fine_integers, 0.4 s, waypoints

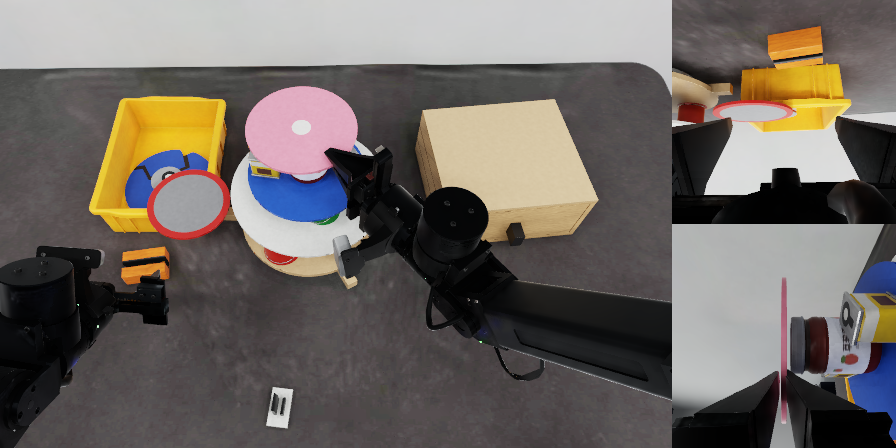R 399 -2 235, 77 64 1, 1 1 -100, 4. L 296 275 124, 78 -3 -63, 7 100 4, 85. Camera 6 -3 734, 51 0 -86, -1 -100 -1
39878,-192,23478,-14498,6758,-6838,385,29600,27521,12434,1000,22506,64,8474

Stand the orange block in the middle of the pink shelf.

39860,-411,23111,-14549,6825,-6830,0,33794,28485,5293,-1698,20899,1060,8494
